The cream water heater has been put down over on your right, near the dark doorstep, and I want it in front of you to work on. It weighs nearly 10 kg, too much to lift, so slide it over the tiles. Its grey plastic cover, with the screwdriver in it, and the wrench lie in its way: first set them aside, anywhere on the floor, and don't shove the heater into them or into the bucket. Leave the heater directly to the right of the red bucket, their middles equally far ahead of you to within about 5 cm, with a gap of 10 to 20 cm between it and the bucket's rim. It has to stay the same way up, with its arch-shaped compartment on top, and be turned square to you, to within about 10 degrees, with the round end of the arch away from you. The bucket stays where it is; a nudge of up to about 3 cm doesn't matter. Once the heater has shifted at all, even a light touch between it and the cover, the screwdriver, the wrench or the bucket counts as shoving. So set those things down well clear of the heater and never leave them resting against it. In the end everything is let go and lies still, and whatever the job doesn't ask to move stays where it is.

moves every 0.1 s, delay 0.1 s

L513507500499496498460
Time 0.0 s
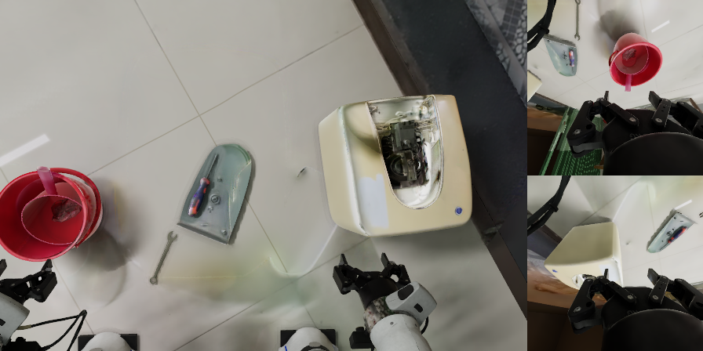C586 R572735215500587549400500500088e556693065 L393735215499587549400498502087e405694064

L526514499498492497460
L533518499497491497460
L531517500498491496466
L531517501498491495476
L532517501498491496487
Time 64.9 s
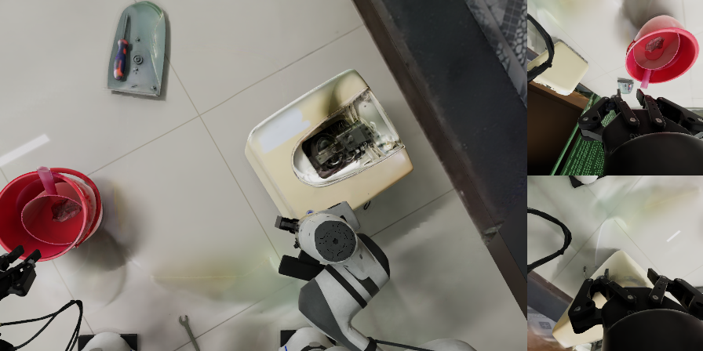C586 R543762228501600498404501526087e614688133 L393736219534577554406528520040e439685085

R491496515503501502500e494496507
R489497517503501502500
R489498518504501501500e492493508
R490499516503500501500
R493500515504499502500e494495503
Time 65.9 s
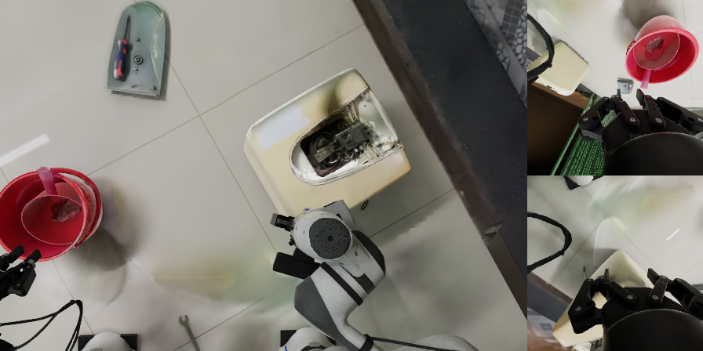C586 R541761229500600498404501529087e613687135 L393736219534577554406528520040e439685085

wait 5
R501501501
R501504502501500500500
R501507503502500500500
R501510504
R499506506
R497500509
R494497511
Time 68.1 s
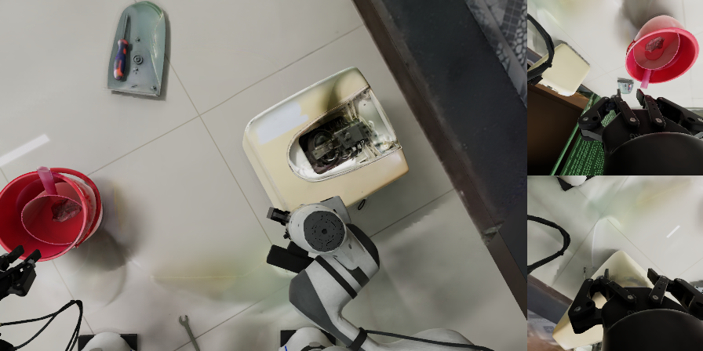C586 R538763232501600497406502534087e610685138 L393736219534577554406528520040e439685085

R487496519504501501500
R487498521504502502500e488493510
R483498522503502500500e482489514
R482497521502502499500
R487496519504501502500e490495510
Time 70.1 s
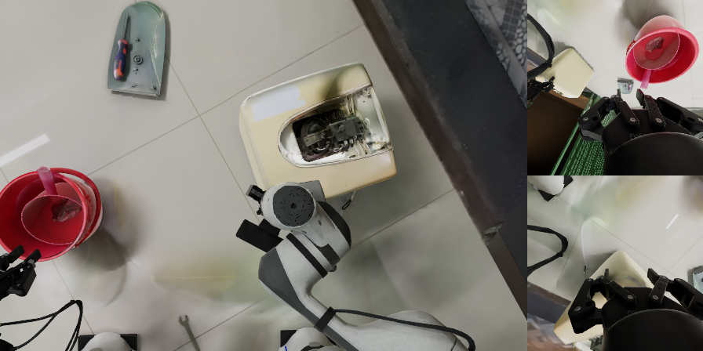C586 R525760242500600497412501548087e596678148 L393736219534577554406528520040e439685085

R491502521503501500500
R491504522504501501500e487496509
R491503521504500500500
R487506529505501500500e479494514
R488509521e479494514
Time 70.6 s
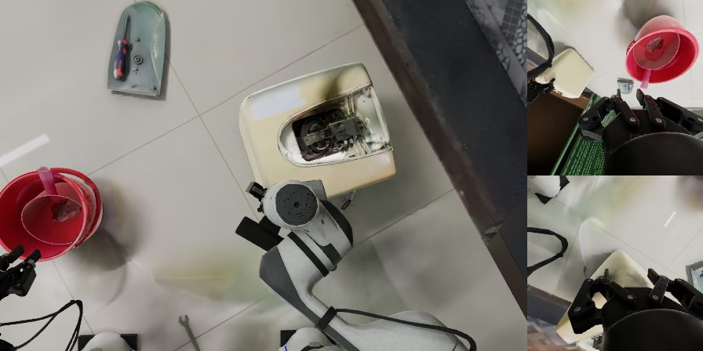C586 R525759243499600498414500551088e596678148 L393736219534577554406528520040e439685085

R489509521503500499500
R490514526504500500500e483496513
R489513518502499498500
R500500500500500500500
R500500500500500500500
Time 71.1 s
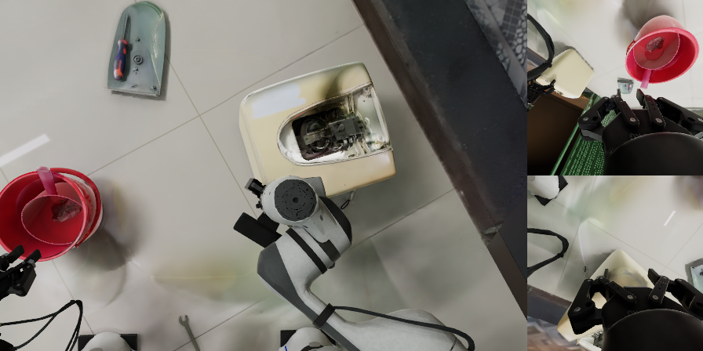C586 R524757244499600497415500553088e595677149 L393736219534577554406528520040e439685085

R503507499
R499507499
R500500497e500500499
hold
hold
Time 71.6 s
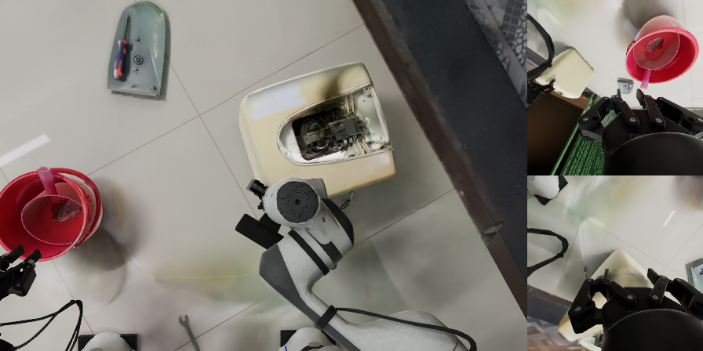C586 R525757244498600498415500553087e595678148 L393736219534577554406528520040e439685085

hold
hold
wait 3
R499498492
R499496484
R503477488
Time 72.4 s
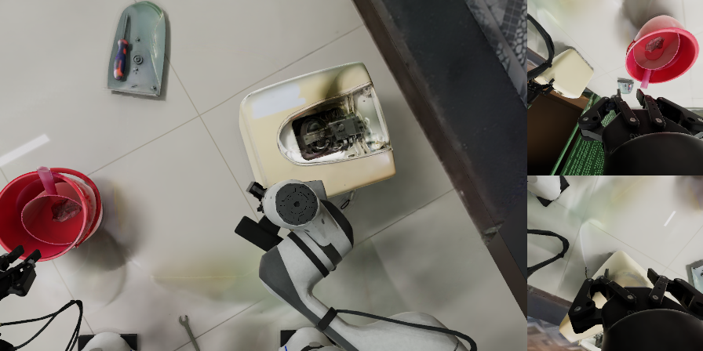C586 R525757242499600497415500553087e596678147 L393736219534577554406528520040e439685085

R508459498
R517465505500491500500
R523485506500483500500
R529502509500482500500
R531501509500482500500
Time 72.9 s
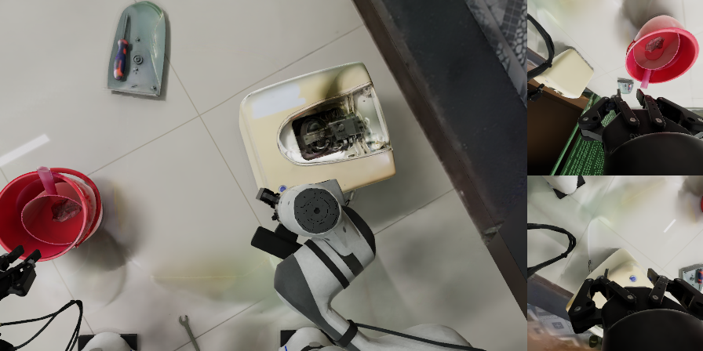C586 R532745242499600498408499539087e601680144 L393736219534577554406528520040e439685085

R531499509500482499500
R531500510501482500500
R531501509501482500500
R532501509500482500500e511508497
R531500509500482499500e508506498
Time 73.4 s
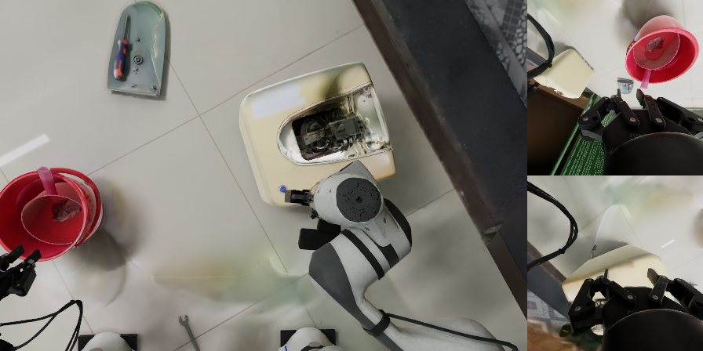C586 R549745246499600498400499505087e610686144 L393736219534577554406528520040e439685085

R531499510501482500500
R531500509501481500500
R533501510500482500500
R531501510500482499500
R529499510500482499500
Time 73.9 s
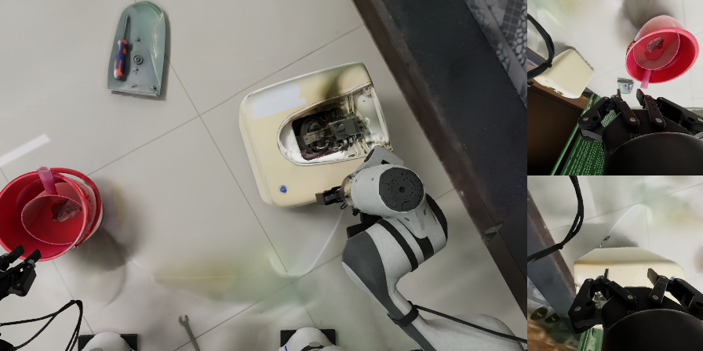C586 R565745251500600499404499471087e616692143 L393736219534577554406528520040e439685085

R530500510500482500500
R532501510500482500500e506507501
R531501510500482500500e504505501
R530500510500482500500
R532499510500482500500
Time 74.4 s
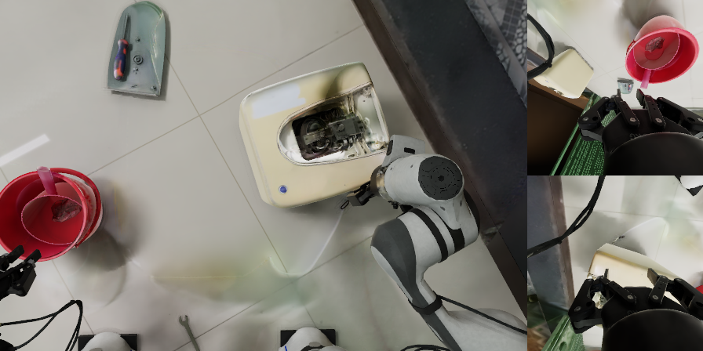C586 R581745255500600500420500441087e619696144 L393736219534577554406528520040e439685085

R532500510500481500500
R530501510501481500500
R529501510501482499500
R523515508500487499500e503505501
R516528506499491500500e504506500
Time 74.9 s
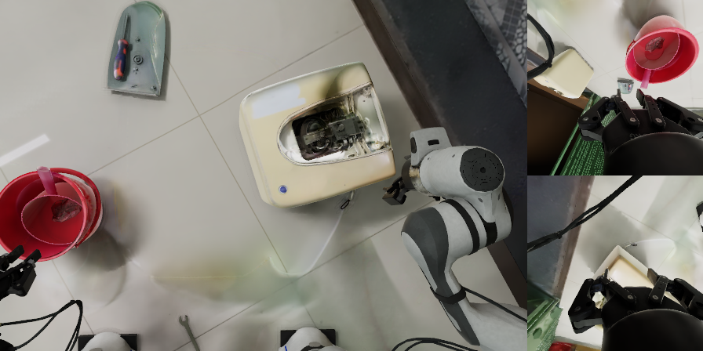C586 R597746260500600501443500418087e623701145 L393736219534577554406528520040e439685085

R507522505500495500500
R503519502
R501521500
R499527501
R500519502
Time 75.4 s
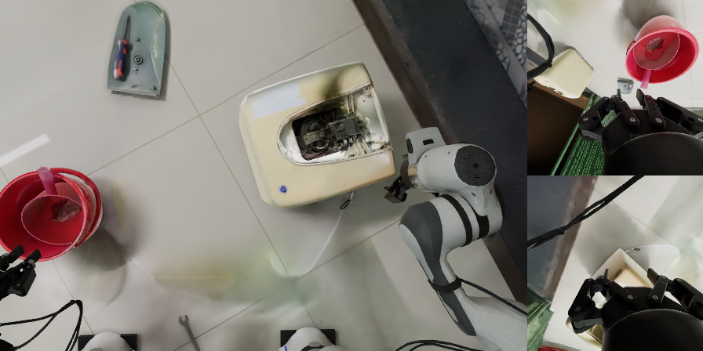C586 R600758261500600500449500414087e625703145 L393736219534577554406528520040e439685085

R501511501
R500510501
R500513501e499498498
R500511501e499498498
R501507500
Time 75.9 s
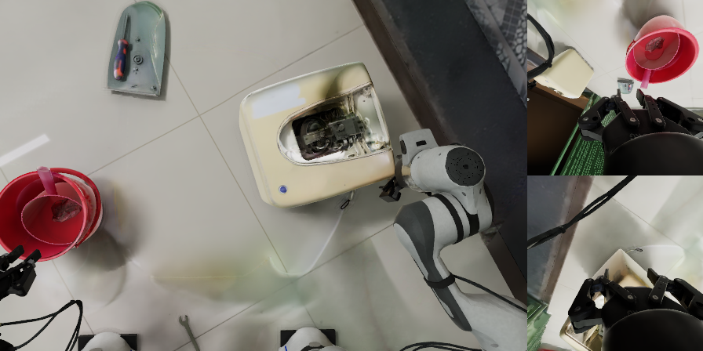C586 R600765261499600500449500414087e626706144 L393736219534577554406528520040e439685085

R498505501
R497506502
R496507503
R497505503
R498503502
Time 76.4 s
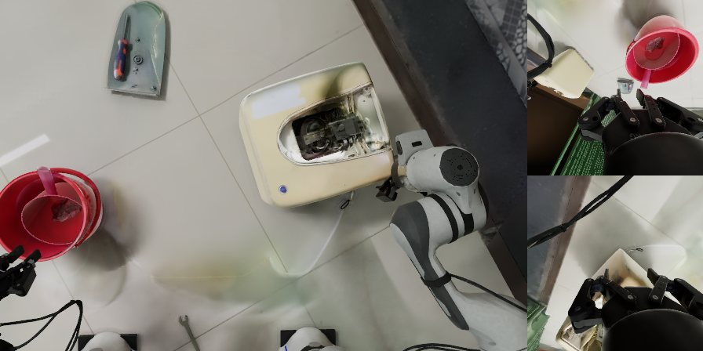C586 R599768261499600500449500414087e626706144 L393736219534577554406528520040e439685085

hold
hold
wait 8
R499499502
R498498503
R495499501
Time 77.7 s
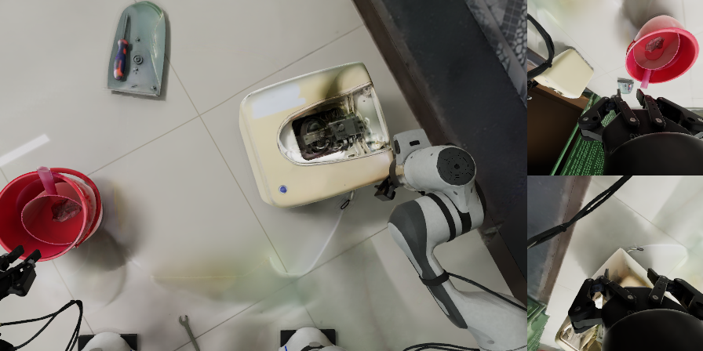C586 R598768262500600501449500414087e626705145 L393736219534577554406528520040e439685085

R494501499
R493502497
R492503496
R489502495
R486501493499500501500
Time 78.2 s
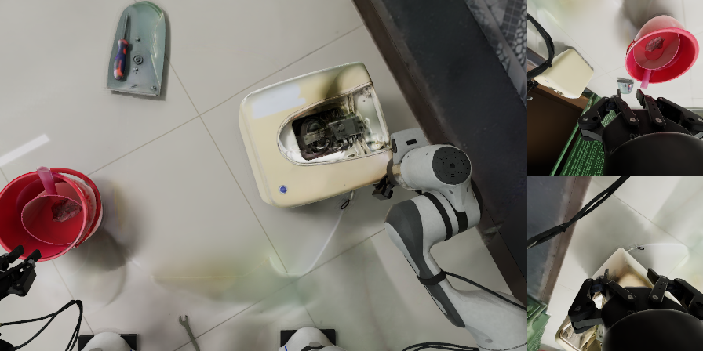C586 R597768262501600501448501415087e626705145 L393736219534577554406528520040e439685085

R485499491499501501500
R483500489
R481501488499501502500
R480502489499501503500
R479502489498501503500
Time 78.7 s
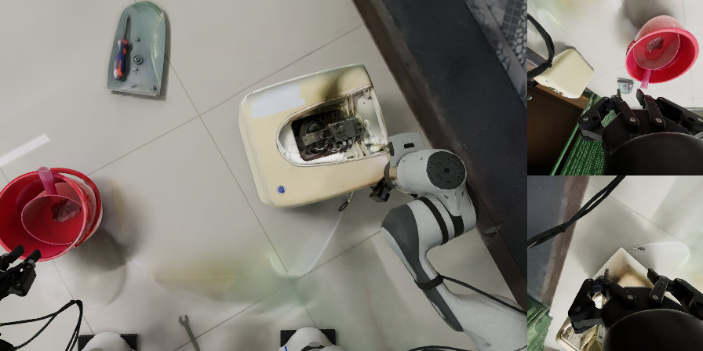C586 R596768261503600501445503417087e626704144 L393736219534577554406528520040e439685085

R478500488498501503500
R477501488498501502500
R476502488499501503500
R476503489499501503500
R475504490500501504500
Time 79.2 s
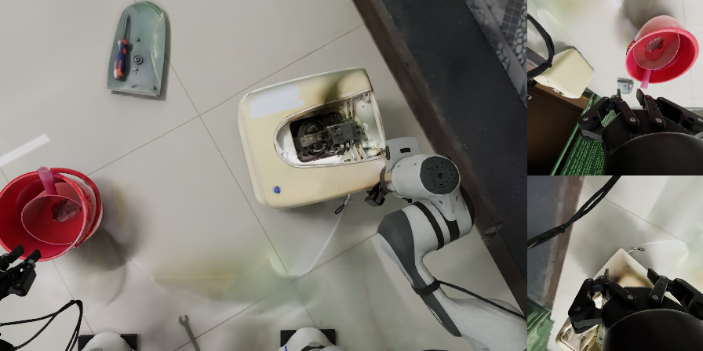C586 R594769258503600500441502419087e625703142 L393736219534577554406528520040e439685085

R473505488500501503500e498496494
R473501488499500503500e497494495
R473500489498500503500e496494498
R471501488499501503500
R472499491500501504500
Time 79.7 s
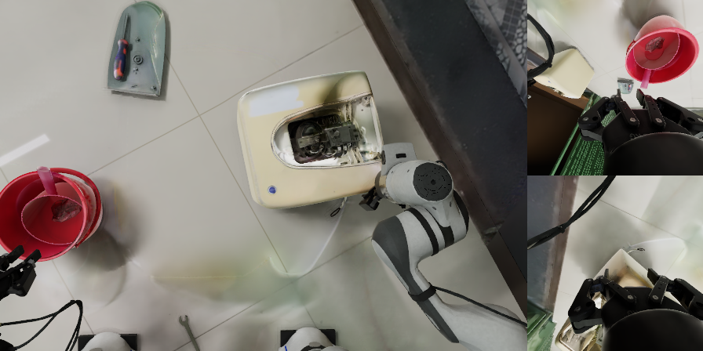C586 R591769254504600500437502422087e625701140 L393736219534577554406528520040e439685085

R474496494500501504500
R472497492500501504500
R469497491500501504500
R470499489500501503500
R474500494501500504500
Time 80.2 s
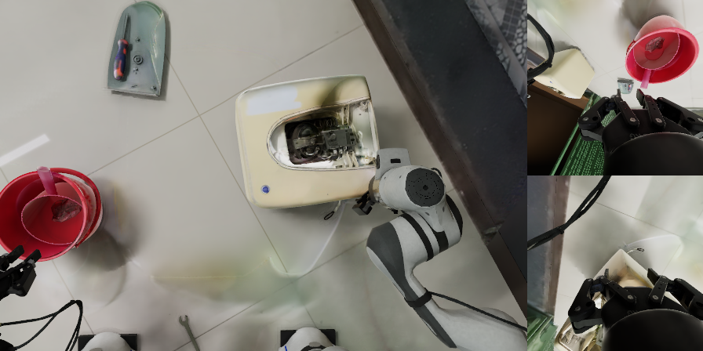C586 R587769251503600499434502425087e625701138 L393736219534577554406528520040e439685085

R477501496501500503500
R476500494500501503500e497496498
R474501492500501503500
R472499492500501504500e497495498
R470500489499501503500e496494497
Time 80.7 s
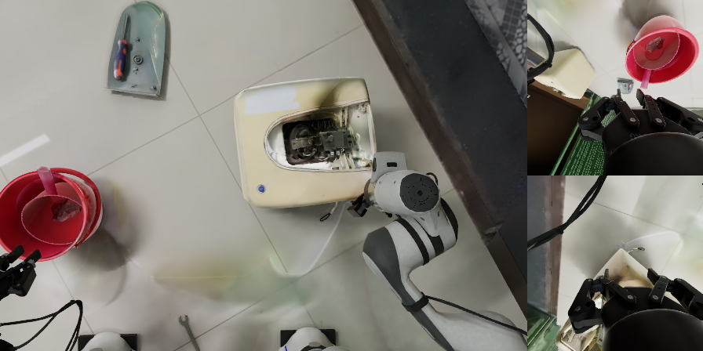C586 R584769250503600500431503428087e624700137 L393736219534577554406528520040e439685085

R472501492500500503500
R475502495500500503500
R475501495501501504500
R473501494500501504500
R472499493500500504500
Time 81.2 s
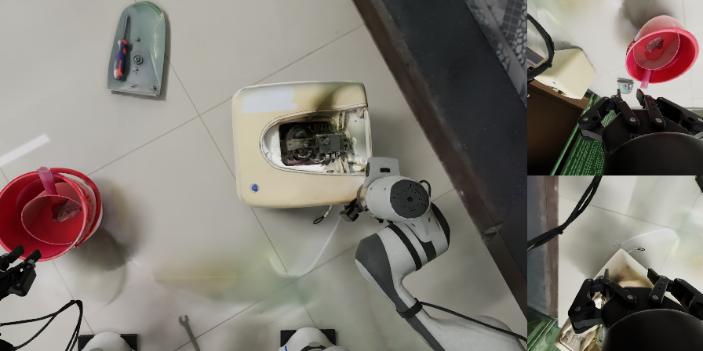C586 R580769247504600500427503431087e623698135 L393736219534577554406528520040e439685085

R472498494500500504500
R468498492500501504500
R465497490500502504500e497495500
R466499490
R456498489500502504500e496494500
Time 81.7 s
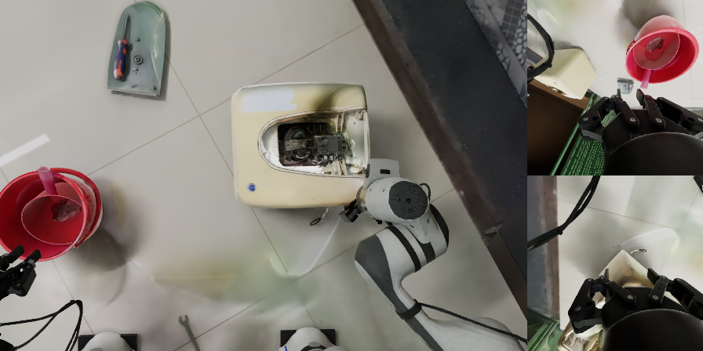C586 R580770246502600500425501433087e623698135 L393736219534577554406528520040e439685085

R500500500
R500500500500500500500
R501500499
R508500500
R502499499
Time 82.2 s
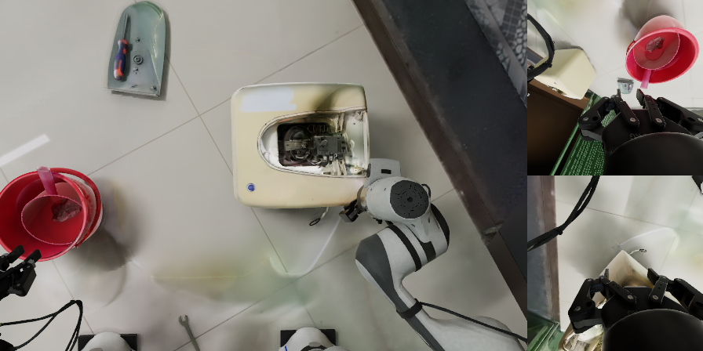C586 R582771246503600499425502434087e623698135 L393736219534577554406528520040e439685085

hold
hold
R497496498500499501500
R494494498501498502500
R494493497501497503500
R495494496500497503500
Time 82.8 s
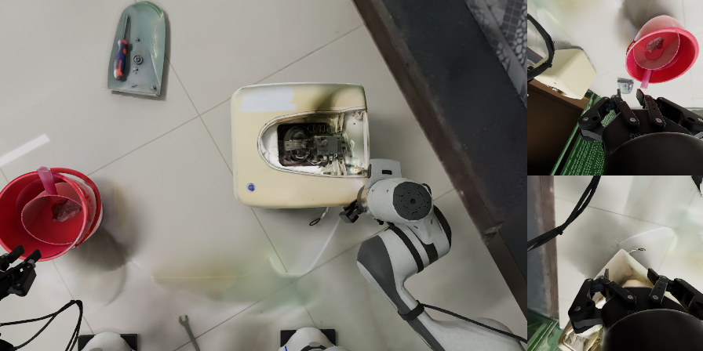C586 R580769246501600500426501433087e624699134 L393736219534577554406528520040e439685085

R495498497
R493500499
R492502500
R491502500
R488502499
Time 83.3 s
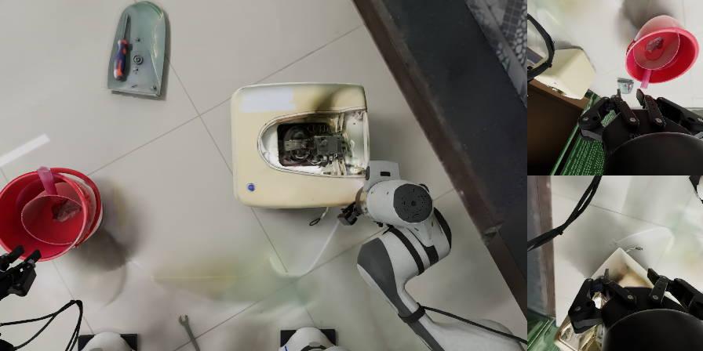C586 R578768245500600500427500431087e624699134 L393736219534577554406528520040e439685085

R485501498500500501500
R483500497500501501500
R482499496
R480500495500501502500
R478500495500501503500
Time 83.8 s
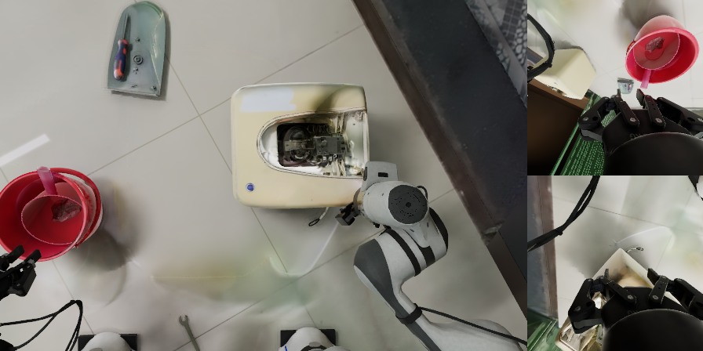C586 R578768244502600500425501433087e624699134 L393736219534577554406528520040e439685085

R477501495500501503500
R476499495500501503500
R476497495
R476498495501501503500
R476499497501501503500
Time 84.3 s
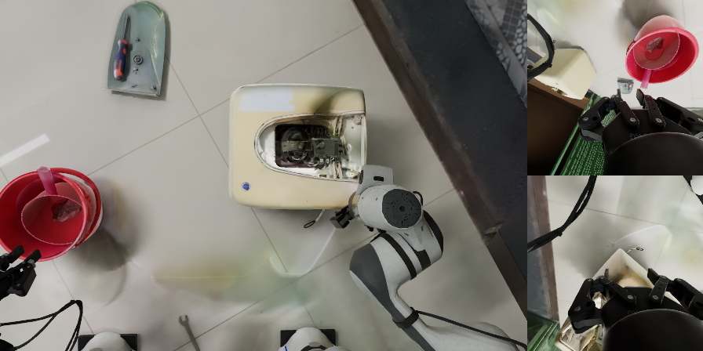C586 R575768242501600499423501437087e623698133 L393736219534577554406528520040e439685085

R477500498501501502500e495494501
R477498498e495493502
R475497497501501503500
R474497497501501504500
R471497497501502504500
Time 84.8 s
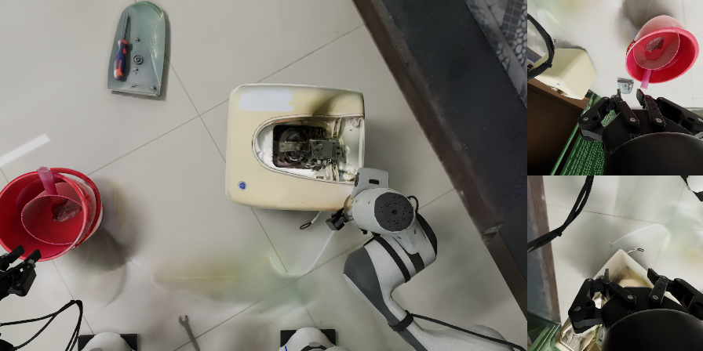C586 R573769240502600499421501439087e622696132 L393736219534577554406528520040e439685085

R471498495501501503500
R474499499501501503500
R478499501502501503500
R477497501502501503500
R475498500501501503500e495494502
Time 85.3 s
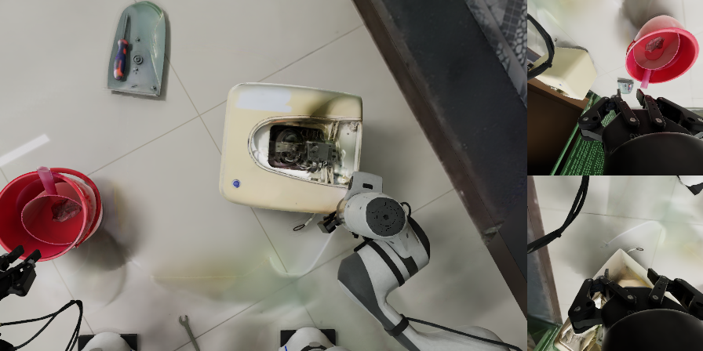C586 R568769238502600499418501443087e622696132 L393736219534577554406528520040e439685085

R475499499501500503500e494493503
R476500500501500503500
R476497500502501503500
R475495500502501503500
R475496499501501503500
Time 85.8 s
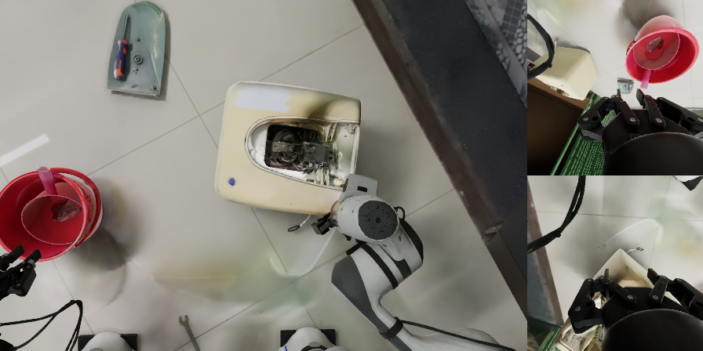C586 R564769237502600499415501447087e620694132 L393736219534577554406528520040e439685085

R476497501501501503500
R478496502502501503500
R477497502502501503500
R476498501502500503500
R476499502502500503500
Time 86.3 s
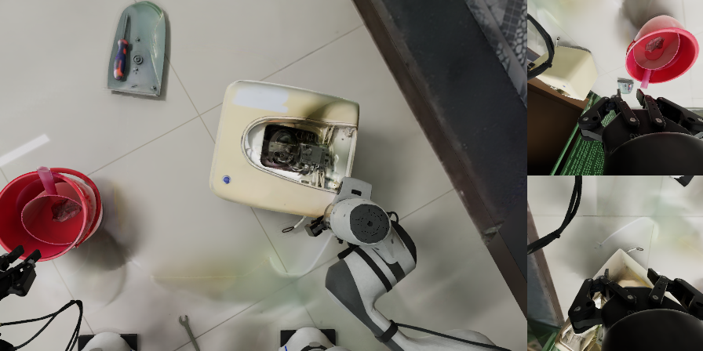C586 R561769235502600499413501450087e619693132 L393736219534577554406528520040e439685085

R476499502502501503500
R472499502502502503500e495495507
R471500500
R473501501501500503500
R470501501501501503500e495495508
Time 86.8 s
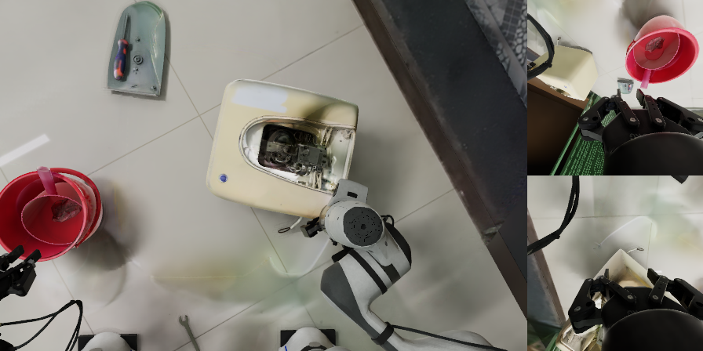C586 R558769234502600499411501454087e619692132 L393736219534577554406528520040e439685085

R469503500501501503500e492493509
R467503500501501504500e493493508
R466501499501501503500
R460500499501501504500e492493510
R464502498501500502500e488489511
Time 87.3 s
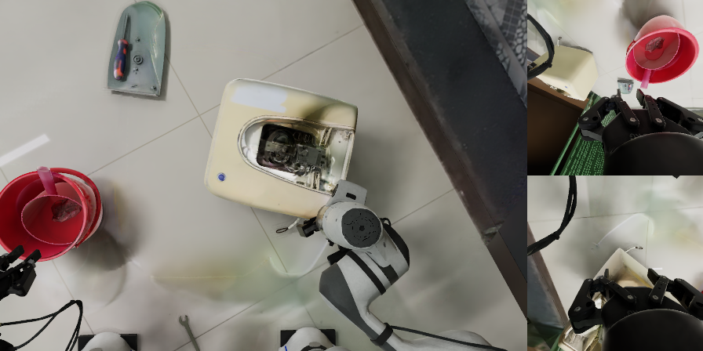C586 R558769234502600499410501457087e619692132 L393736219534577554406528520040e439685085

R451501500502501504500e487488513
R461504497500502499500
R466502502501501505500e495496511
R465504500501500503500
R464502501501500504500e491493510
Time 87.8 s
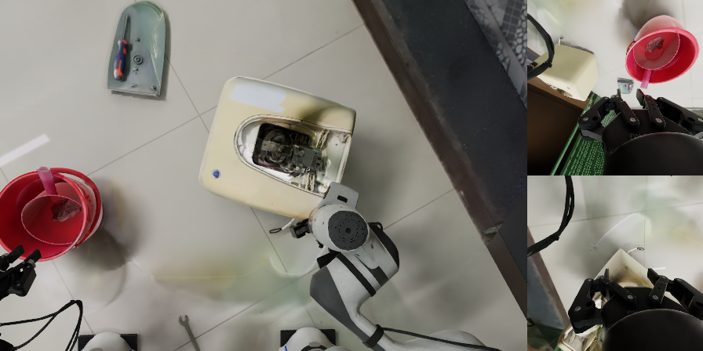C586 R553769233503600499408502461087e616690133 L393736219534577554406528520040e439685085

R460501501502501504500e489490512
R462502500
R458499503502501504500e490492513
R462502499501502501500e485488514
R466498502501502504500e488490510
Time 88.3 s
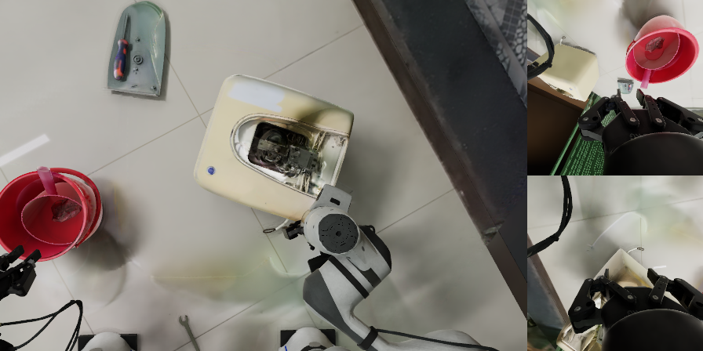C586 R548769232502600499406502465087e616689134 L393736219534577554406528520040e439685085

R465497501
R454499502502501504500e485488515
R465503501e481483514
R465498504502501503500e484486509
R467498501e482485512
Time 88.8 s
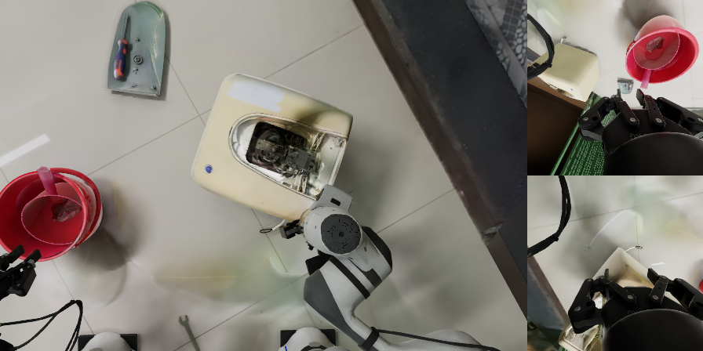C586 R548768232499600499405499467087e616690134 L393736219534577554406528520040e439685085

R450499503502501500500e476479519
R463498501500502497500
R500500500500500500500
R500500500500500500500
R509500503501499505500
